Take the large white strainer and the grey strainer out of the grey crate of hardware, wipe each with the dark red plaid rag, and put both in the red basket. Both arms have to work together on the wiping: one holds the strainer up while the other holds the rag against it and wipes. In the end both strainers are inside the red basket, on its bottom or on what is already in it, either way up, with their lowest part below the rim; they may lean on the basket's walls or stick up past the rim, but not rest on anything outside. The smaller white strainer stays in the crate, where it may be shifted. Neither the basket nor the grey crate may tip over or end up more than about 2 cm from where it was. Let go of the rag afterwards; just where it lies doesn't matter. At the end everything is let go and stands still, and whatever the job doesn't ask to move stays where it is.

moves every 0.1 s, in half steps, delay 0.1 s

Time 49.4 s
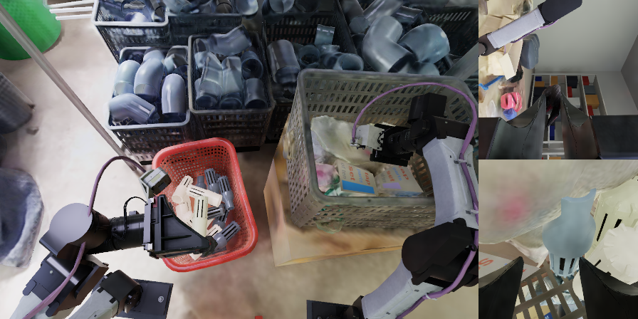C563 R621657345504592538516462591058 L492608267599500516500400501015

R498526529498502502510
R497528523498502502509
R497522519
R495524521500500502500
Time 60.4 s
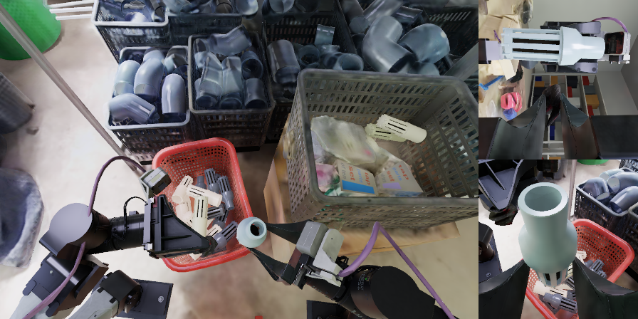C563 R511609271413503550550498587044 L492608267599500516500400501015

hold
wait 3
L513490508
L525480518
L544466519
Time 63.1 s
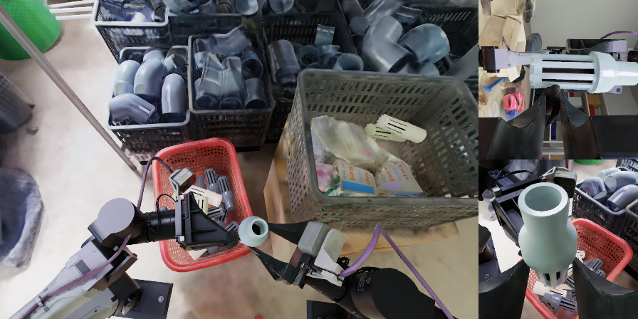C563 R512609271415503552552499586044 L502617272599502514502400502015

R495496495 L508432501506496497490
R495500495 L508442501505496495490
R495500495 L507456503506494497490
R495500495 L505484507504494497490
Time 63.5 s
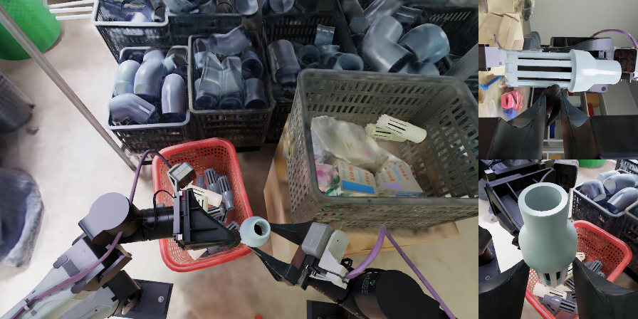C563 R512608271414501552552499586044 L503610271599502513501400502015

R495500495 L501500508504494497490
R495500497 L500524510
R495500497 L498550512
R495500495 L498572514495496505490
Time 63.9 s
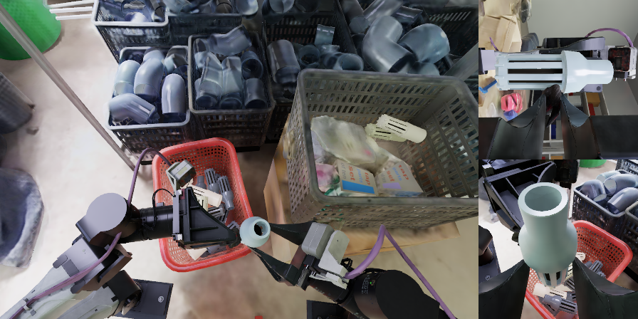C563 R512608271414502552552499586044 L503608271599498513499400499015

R497498494 L498584514491496507490
R497498496 L498572512493496507490
R497494494 L500560512493496507490
R497494494 L502536510493496507490
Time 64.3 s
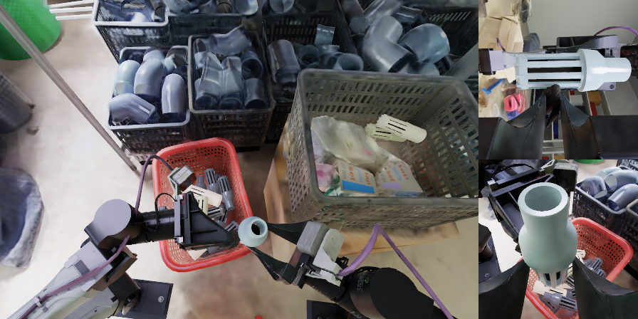C563 R512610271414503552552499586044 L503615271599498513498400498015

R497492494 L503516508495496505490
R497494494 L505492505495496505490
R497492494 L507470505495496505490
R497494494 L509452503
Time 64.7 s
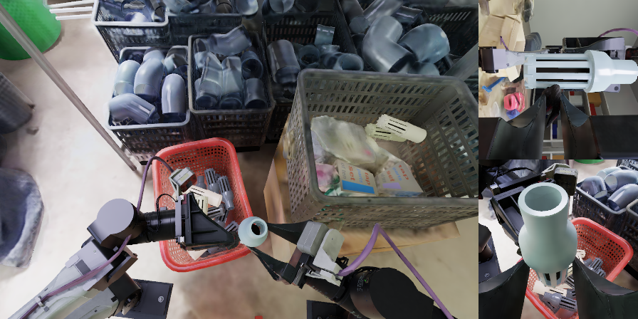C563 R512610271414503552552499586044 L503617271599501513501400501015

R497494494 L510440502504494497490
R495498495 L490446500505494495490
R493500495 L472458500505492495490
R493502495 L449468496504494497490
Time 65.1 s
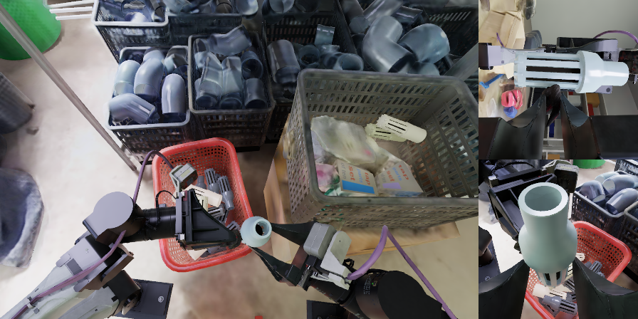C563 R513608271414501552552499586044 L503612271599503513503400503015

R495502497 L433466488506496497490
L445476472505504495490
L463488457507508495490
L482498464504510497490
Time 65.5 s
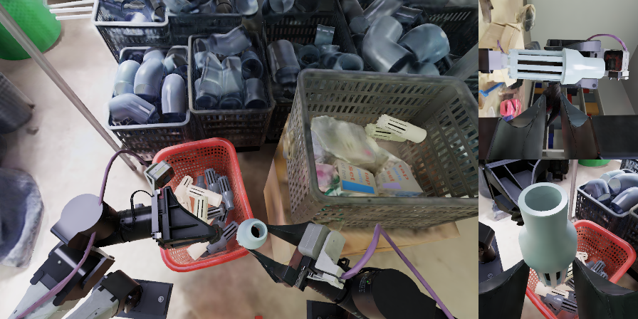C563 R511609270413502550550499587044 L494608271598501519501400502015

L493508479498506500490
L499514492496504503490
L500516498494502503490
L500516498494502503490
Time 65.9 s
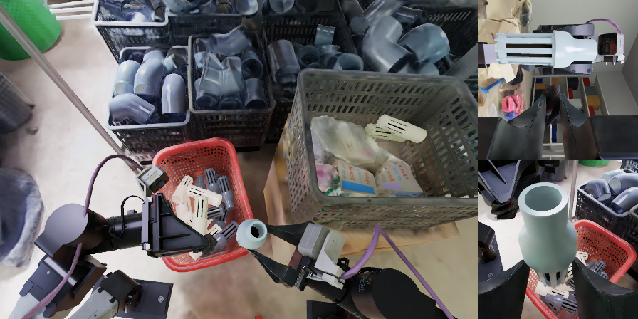C563 R511609270413502549549499587044 L492606268599499517499400499015

L500514498
L500514498
L500514498
L500514498
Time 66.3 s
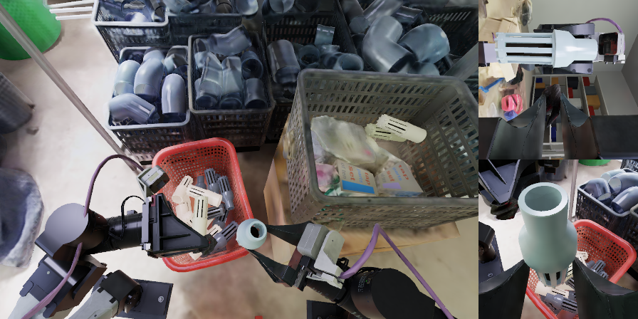C563 R511609270413503549549499587044 L492606267599499517499400499015

L500514498
L500514498
L500514498
L500512498
L500510498
L500506500
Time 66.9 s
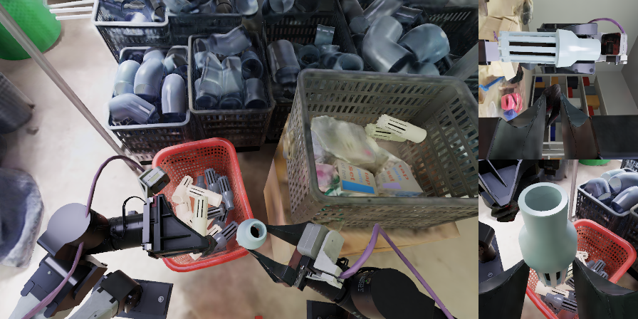C563 R511609270413503549549499587044 L492607267599500516500400500015

L500504500
hold
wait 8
R495510509499498494490 L492516511497494505490
R493524517498496484490 L483534523491488507490
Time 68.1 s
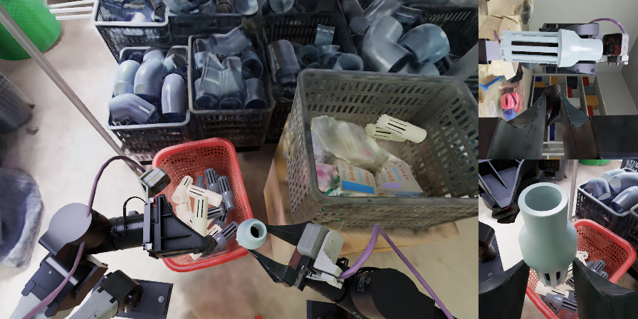C563 R511609270413503550549499587044 L492608268599501517501400502015

R483550535497490468490 L465566546482474513490
R473574549497484454490 L453588560475466518490
R464592554498476446490 L442604568471460521490
R457598551497468442490 L436608569471460523490
